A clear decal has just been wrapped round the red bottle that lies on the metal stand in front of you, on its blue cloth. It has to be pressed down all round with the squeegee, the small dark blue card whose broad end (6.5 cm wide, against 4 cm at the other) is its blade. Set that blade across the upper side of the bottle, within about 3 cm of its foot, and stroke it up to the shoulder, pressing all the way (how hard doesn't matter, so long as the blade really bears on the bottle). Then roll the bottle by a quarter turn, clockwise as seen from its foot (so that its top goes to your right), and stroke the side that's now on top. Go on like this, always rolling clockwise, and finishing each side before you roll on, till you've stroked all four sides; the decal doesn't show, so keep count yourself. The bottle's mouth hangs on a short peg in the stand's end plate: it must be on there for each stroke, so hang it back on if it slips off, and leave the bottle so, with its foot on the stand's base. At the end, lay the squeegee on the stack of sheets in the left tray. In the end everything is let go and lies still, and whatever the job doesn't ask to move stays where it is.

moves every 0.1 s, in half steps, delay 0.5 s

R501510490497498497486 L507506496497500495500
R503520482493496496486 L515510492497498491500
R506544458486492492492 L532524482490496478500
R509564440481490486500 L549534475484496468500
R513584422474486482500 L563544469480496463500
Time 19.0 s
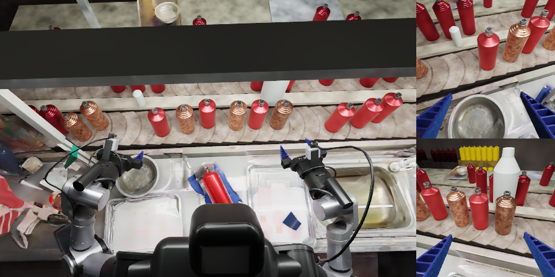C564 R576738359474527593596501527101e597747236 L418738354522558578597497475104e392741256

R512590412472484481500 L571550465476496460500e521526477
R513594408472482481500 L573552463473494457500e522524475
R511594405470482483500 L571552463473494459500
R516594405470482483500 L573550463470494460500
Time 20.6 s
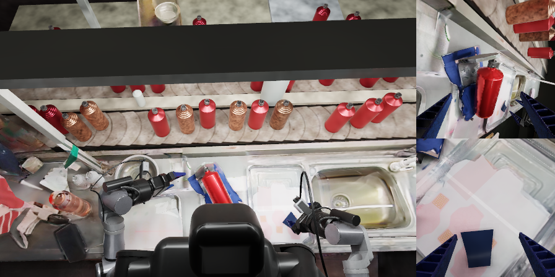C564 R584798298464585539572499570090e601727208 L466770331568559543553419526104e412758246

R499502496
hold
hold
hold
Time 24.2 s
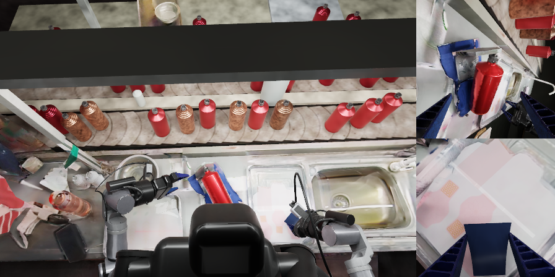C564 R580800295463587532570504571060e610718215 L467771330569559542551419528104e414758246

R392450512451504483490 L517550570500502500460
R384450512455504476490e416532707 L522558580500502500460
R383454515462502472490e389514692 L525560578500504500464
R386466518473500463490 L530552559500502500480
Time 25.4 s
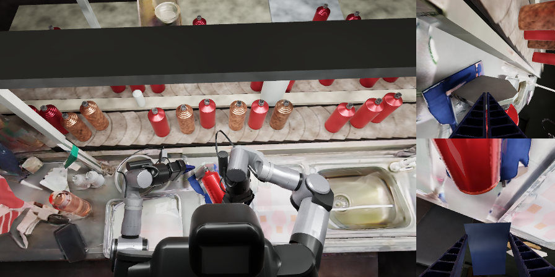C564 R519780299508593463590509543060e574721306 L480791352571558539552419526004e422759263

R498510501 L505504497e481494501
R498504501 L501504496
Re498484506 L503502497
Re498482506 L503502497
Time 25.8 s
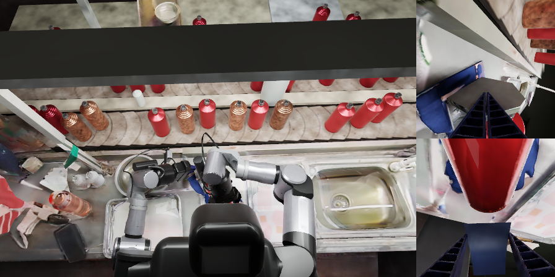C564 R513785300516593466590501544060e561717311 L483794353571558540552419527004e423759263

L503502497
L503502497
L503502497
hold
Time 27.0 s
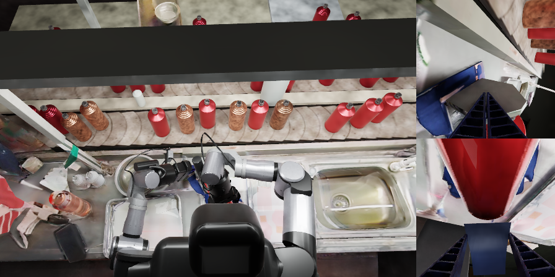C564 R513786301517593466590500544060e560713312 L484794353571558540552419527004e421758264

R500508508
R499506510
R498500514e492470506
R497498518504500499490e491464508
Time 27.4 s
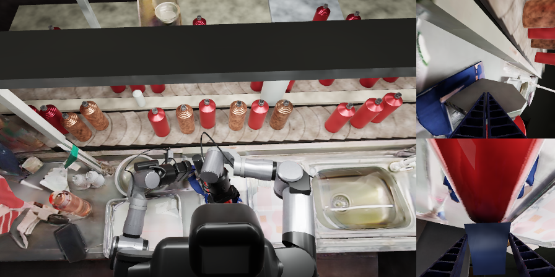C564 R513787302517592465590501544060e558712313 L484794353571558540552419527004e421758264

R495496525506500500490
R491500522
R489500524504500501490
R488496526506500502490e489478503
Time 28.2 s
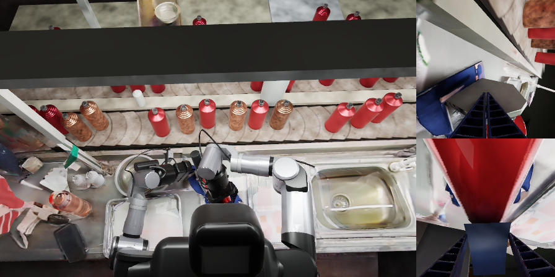C564 R511786306517593466589500545060e555705314 L484794353571558540552419527004e421758264

R489500524504500501490
R486502525506500502490
R485500529505500504490e485484502
R485496529505500504490e485480502
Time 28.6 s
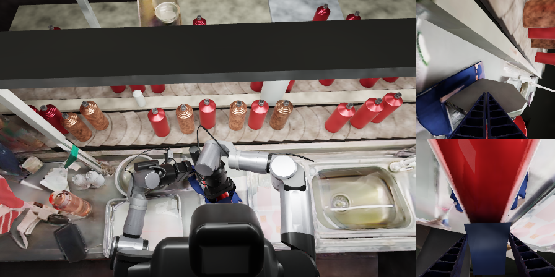C564 R508785311515594469590500544060e552702315 L484794353571558540552419527004e421758264

R487496530508502502490
R488500526506500502490
R488498526506500502490
R488496528506502502490
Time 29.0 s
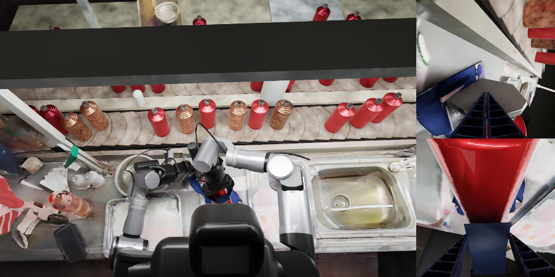C564 R506783315514594470589501545060e550700315 L484794353571558540552419527004e421758264

R486498527506500502490
R485498531e480490498
R485500531505502504490
R490500528506502502490
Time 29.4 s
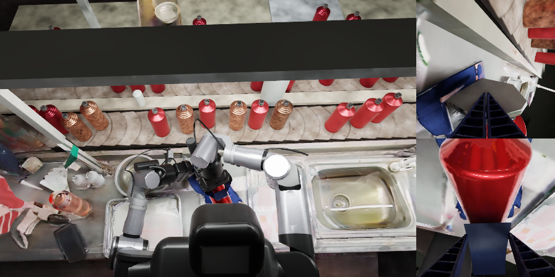C564 R505782319514595472589500545060e547698315 L484794353571558540552419527004e421758264

R488498526506500502490
R484498533508500502490e480494498
R482498532506500502490
R490502526504500501490
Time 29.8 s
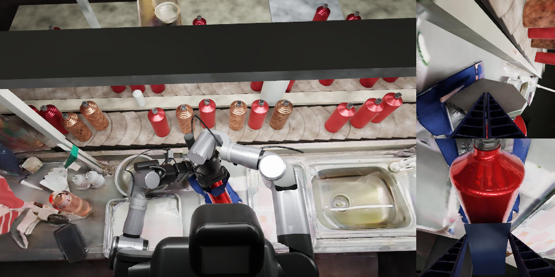C564 R502781323512596474590500544060e544697315 L484794353571558540552419527004e421758264

R491496524506502502490
R488492526506502502490
R489490524506500502490
R487492521
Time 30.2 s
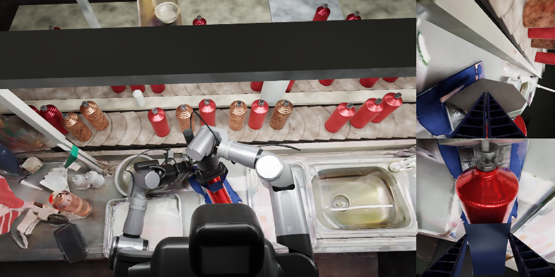C564 R500779328511597477589500545060e541696314 L484794353571558540552419527004e421758264

R487496521503500503490
R487500521
R491492516
R495480509
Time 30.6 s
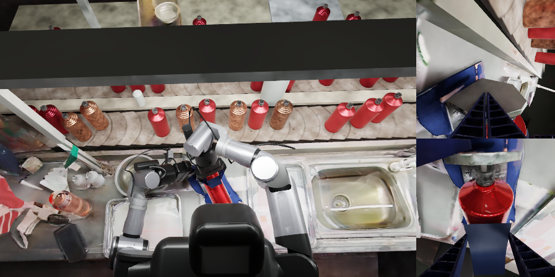C564 R498778332511597479590500544060e538695314 L484794353571558540552419527004e421758264

R502468501
R507466496
R506480495e510474501
R499496498e500482500
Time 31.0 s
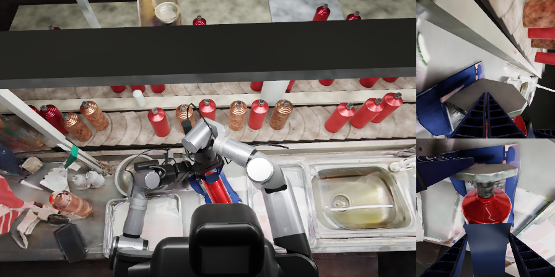C564 R496777336509598481590500544060e535695313 L484794353571558540552419527004e421758264

R503506503
R499508502
R500500500
R500500500
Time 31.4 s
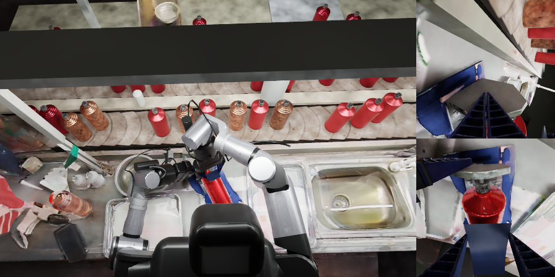C564 R497772336509598480590501544060e536692313 L484794353571558540552419526004e421758264

hold
hold
hold
hold
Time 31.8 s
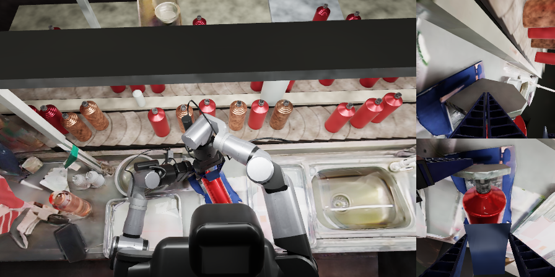C564 R497772337509598481590500544060e535691313 L484794353571558540552419527004e421758264

hold
hold
R512498501499500502490 L488492499
R526494504498500506490 L478484496
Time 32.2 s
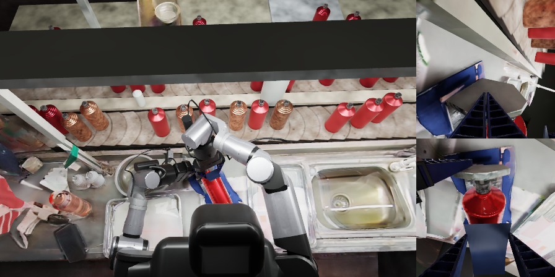C564 R497772337509598481590500544060e538690313 L483794352571558539552419527004e420758263

R558490509497500512490 L457468489502500501540
R581486509495500517490 L439456486504500499540
R607488513494502521490 L454462472511510493540
R617492512493500525490 L477472458516520488540
R621502515493502525490 L506490443520526481540
R613506515493502523490 L528500440524530476535
R599512512494502519490 L540510443519528477519
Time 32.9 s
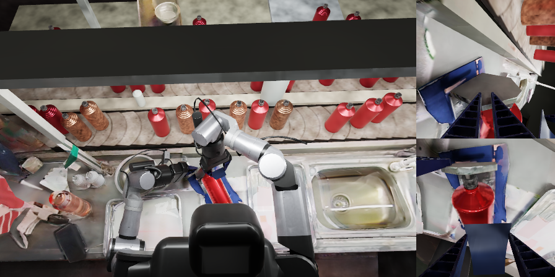C564 R511769339500598479589510544060e553689314 L476788348573556538551418523043e417758260

R588512513495504517490 L538512455518522480507
R568512510496504513490 L535516465513516485500
R558512509497504510490 L532518470508510488500
R538510505498502508490 L522514482506506493500
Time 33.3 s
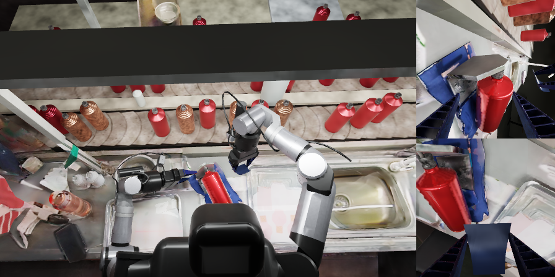C564 R535770343483595474586527544060e574690311 L480785335588539528541409499096e416758255

R528508504498502506490 L514512487503504497500
R512502501 L505504497
L501502502e492496500
L498500506e489496501
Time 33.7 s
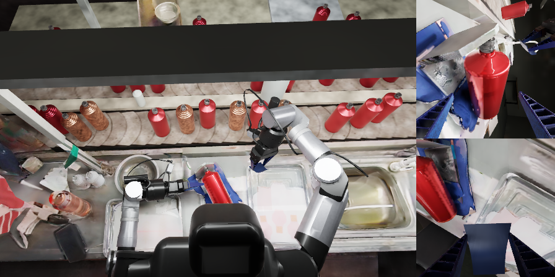C564 R547772344475593472583535543060e582692309 L487787328594527521530406487099e419760252

L496502507
L496502507
L496502507
L498500508
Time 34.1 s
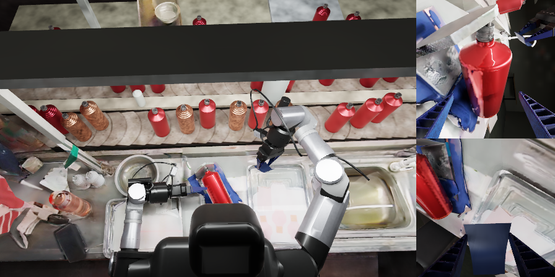C564 R551773345473592471583537542060e583694308 L489789326595525518528405485099e421761252

L498500508
L498500508
L496500507
L496500507
L496500505
L498500506
L498500506
L499500504
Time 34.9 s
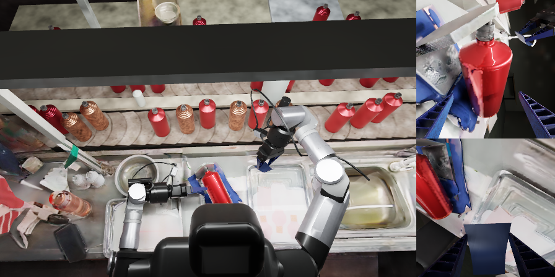C564 R551773345473592472583537542060e583694308 L489789326595526519528405485099e420760252

L499500504
L497500503
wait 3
L505502504500500500496
L511504505
L529506507
L541510508
L552512509
L552514509e511502514
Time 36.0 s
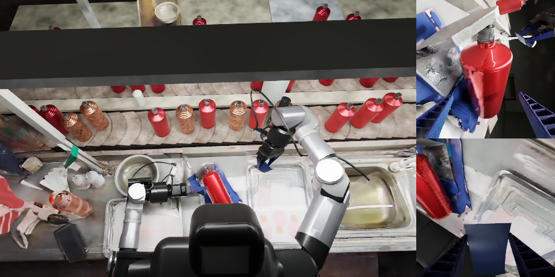C564 R551773345473592472583537542060e583694308 L489789327595526519529405485098e420760252

L542510506e500498513
L530510503
L516504503502500501460
L508502500502500501460
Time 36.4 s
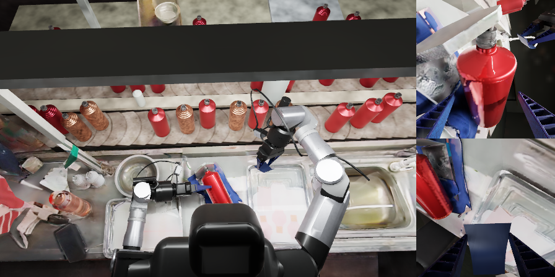C564 R551773345473592472583537542060e583694308 L497791329595526519529405485096e423761254

Re493490502 L502500499500500500460
Re493490502 L502502499500500500460e491496502
R503500503 L502500501500500500460e485496502
L500498500499500502460
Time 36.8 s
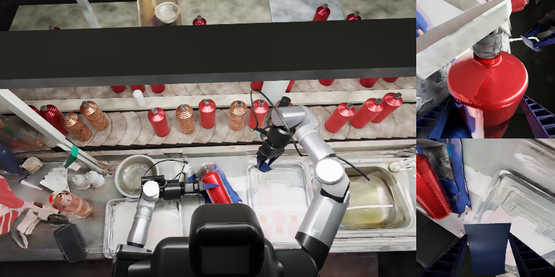C564 R551773345473592472583537542060e583694308 L502793330595526519529405485082e424761256

L500496500496498507490
L499492502494496513490
L501494502492494519490
L501494502491492522490
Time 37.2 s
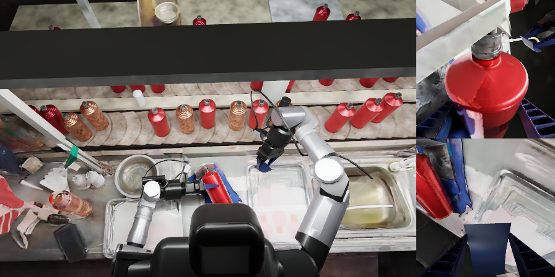C564 R551773344473592471583538541060e583693308 L503793330595526520529405485082e423761256

L501494502488492528490
L499496502486490533490
L499496502485490535490
L502496501485490535490
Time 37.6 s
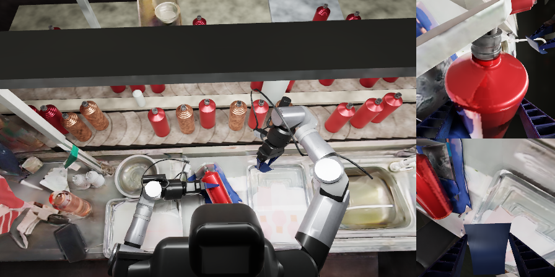C564 R551773345473592471583538541060e583692308 L502793330590538521541409492082e419759257

L502496501485490537490
L500496500485492537490
L502496501485492537490
L502496501485490537490
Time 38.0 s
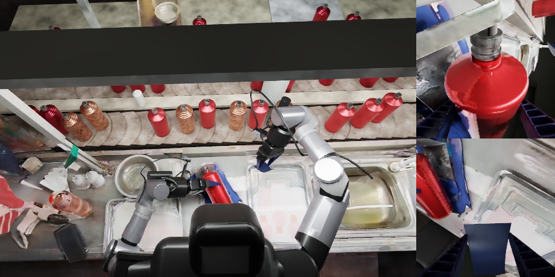C564 R551773345473592471583538542060e583692309 L501793330578559521559420506082e417758261

L502496499483490537490
Re493490502 L502496499483492537490
Re493490502 L502498501483492537490e538450582
R504500501 L501498502483490537490e539442580
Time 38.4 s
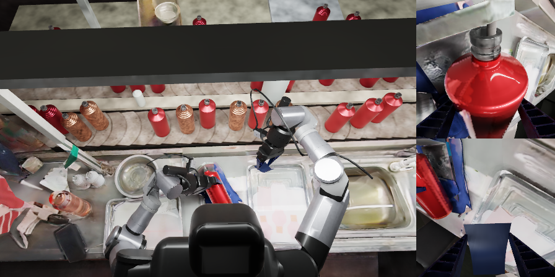C564 R551773345473592471583538542060e583692309 L501794330557580518578441521082e421755272

L497498503484490539490
L500496500483490537490
L500496500482490534490
L498498501482490534490e563434548
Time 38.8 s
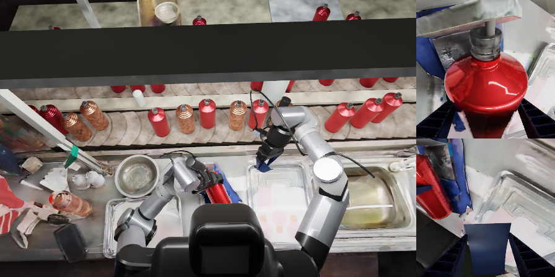C564 R550772345473592472583538542060e582692309 L500794329532594509588467534082e431748287

L498498501485492529490e553436541
L494498507488494526490
L497498503491496516490
L498498501493496510490
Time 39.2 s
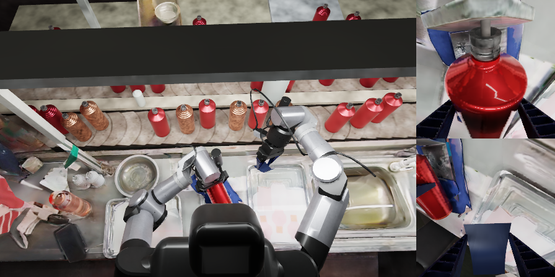C564 R551773345473592472583537542060e582691309 L500794329502600496589500545082e444736300

L498502501496498507490e509472513
L498504501e498474514
L497502503501500502517
L499500502502500501517
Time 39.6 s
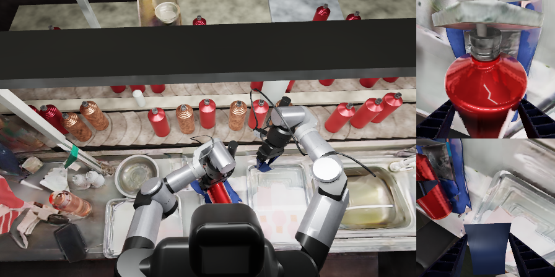C564 R551773345473592472583537542060e582691309 L499794330488599488586516548082e452728305

L499500502502500501515
hold
hold
hold
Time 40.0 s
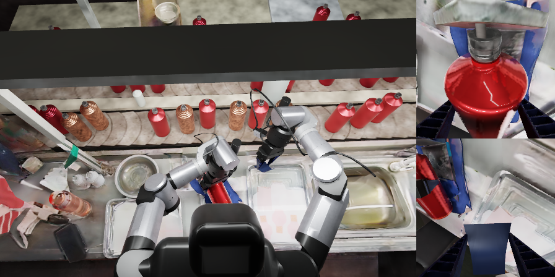C564 R551773345473592472583537542060e582691309 L499794329486598486586519548083e455724306

hold
hold
hold
R499500498 L500494500501502496500
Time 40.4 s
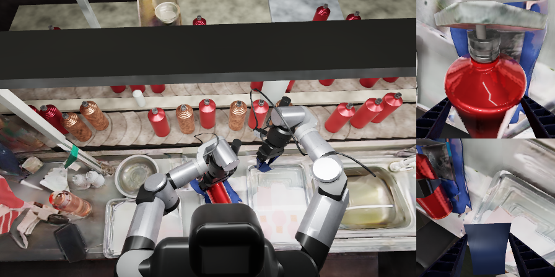C564 R551773345473592471583538542060e582691309 L499794330486598486585519548097e453724307

R497502495499500498490 L500488500502502494500
R480506475498500491490 L501466498505504485500
R465510456498498487490 L501446496509506476500e423478515
R444512429497494482490 L493432504512512468500e398468514
R432516411497494476490 L482428511514520467500
R422518398495492474490 L464440525512522458460
R422518398496492472490 L447454537510522451460
R422518398498492472490 L429480550516512444460e354512436
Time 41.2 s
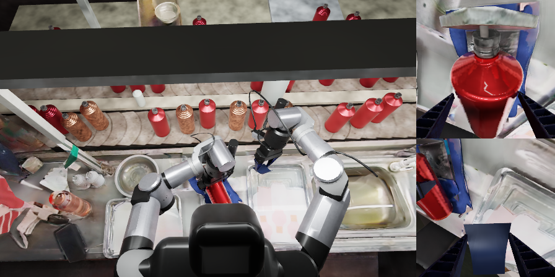C564 R545774339479593470586532540060e582688309 L499786330499600492589505546097e442723307

R424518398498492472490 L427498556522504440460e360526409
R436516414497494476490 L425528551527488443460
R445516432499494481490e427522514 L433544549531474445470
R462518458499496489490e452528509 L449554533528470454485
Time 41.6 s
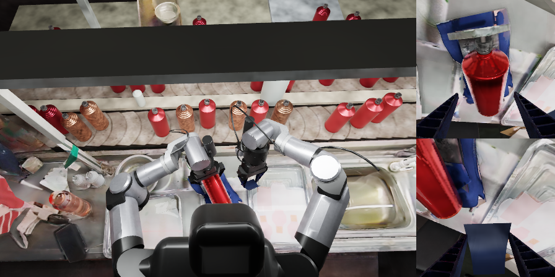C564 R530778319499595468590515541060e574685311 L491775336530595500591471530059e418722301

R471522473497496495490 L462554528523470463500
R483522495 L493548517514480475500
R490522499 L511546512506484485500
R495516503 L528532510504492493500
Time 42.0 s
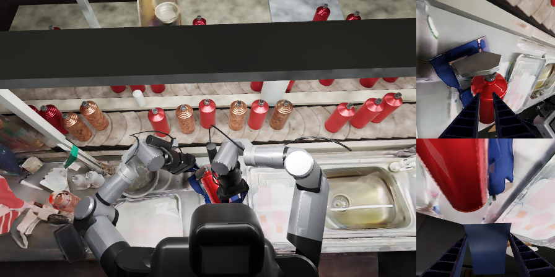C564 R518781304515593467590501543060e561686314 L479779347562576520571435525010e399729285

R496510499 L535532502
R498504499 L530522505
L526518504
L516512503
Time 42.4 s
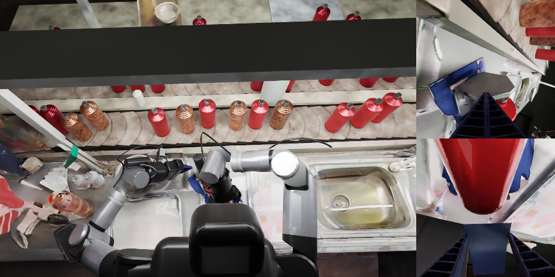C564 R514785301517593466589500545060e554690315 L477789352571559540553419526003e396740269

L512508501
Re508510500 L506504502
Re508510500
hold
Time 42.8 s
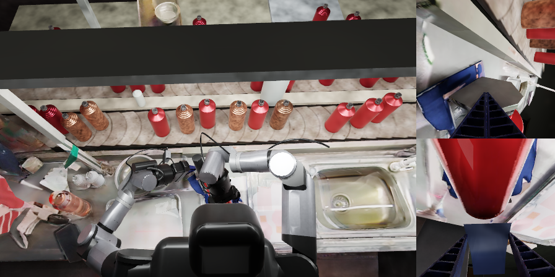C564 R513785301517593466589500545060e554691315 L482793353571558540552419526003e400744269

hold
hold
hold
R496504501500502500490
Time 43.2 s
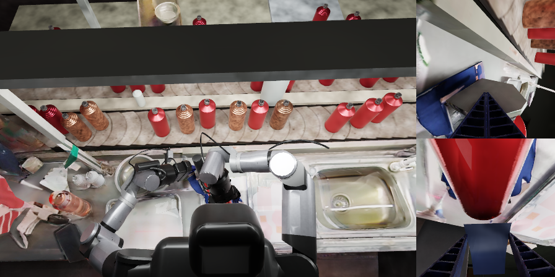C564 R514786301517593466589500545060e554691315 L483794353571558540552419526003e401745270

R491512503500504500490
R491514503
R495512503
R499510504
R499508504
R498506506
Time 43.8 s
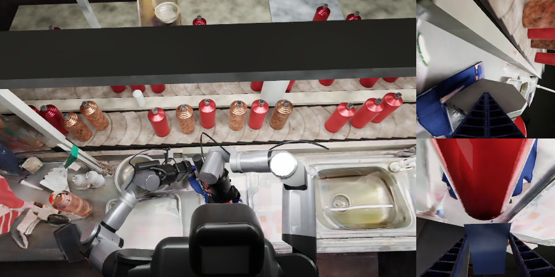C564 R513786301517593466590500544060e554692315 L484794353571558540552419526003e401745270

R498504508
R496502513504500501490
R493500517
R489496524505500504490
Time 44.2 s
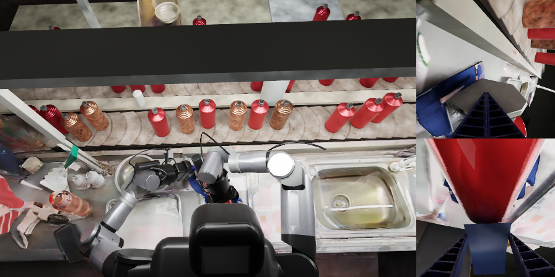C564 R512788302517592466590500543060e553694315 L484794353571558540552419526003e401745270

R487496530505502504490
R487492530
R488492528506500502490
R486492527506500502490
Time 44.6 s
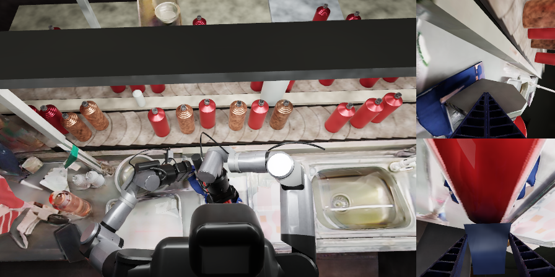C564 R511787303517592466590500544060e552694315 L484794353571558540552419526003e401745270

R486494525
R486496525503500503490
R488498526
R488500528506500502490
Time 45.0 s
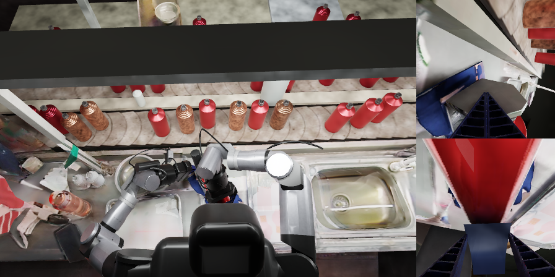C564 R509786308515594468590500543060e551693315 L484794353571558540552419526003e401745270

R485500529508500502490
R485496531507500504490
R487494531507500504490e494506500
R487492530506500502490
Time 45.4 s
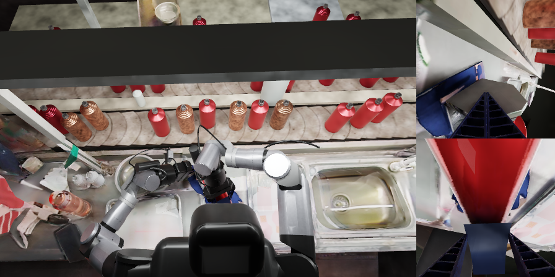C564 R508785311515594469590500543060e549693315 L484794353571558540552419526003e401745270

R487494523504502501490
R487496523
R486496527503500503490
R486496527505500504490
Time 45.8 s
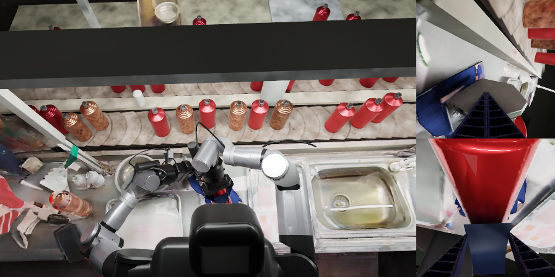C564 R505783316514595472590500543060e547693315 L484794353571558540552419526003e401745270

R488494528505500504490
R488494528506500502490
R488496528
R486496525506500502490
